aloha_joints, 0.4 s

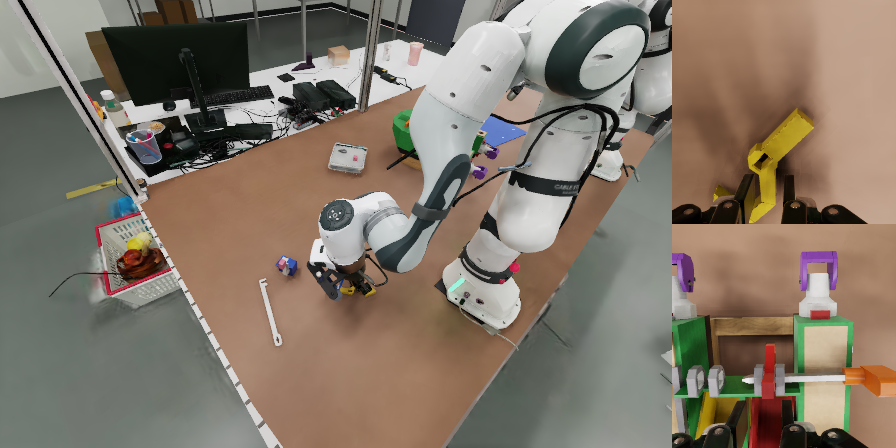R joints 36 30 30 -86 -18 113 -123, 355 78 236, 4 0 -100, -23 97 -1, 28. L joints 21 9 32 -153 -21 145 -11, 206 803 18, -3 -25 -97, 99 -11 -1, 24. Camera -50 1170 752, 47 -48 -74, -66 -75 7
[0.367, 0.159, 0.556, -2.669, -0.366, 2.532, -0.188, 0.27, 0.636, 0.529, 0.519, -1.501, -0.322, 1.980, -2.141, 0.32]

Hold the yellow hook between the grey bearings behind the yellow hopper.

[0.385, 0.166, 0.543, -2.659, -0.369, 2.523, -0.174, 0.27, 0.636, 0.529, 0.519, -1.501, -0.322, 1.980, -2.141, 0.32]
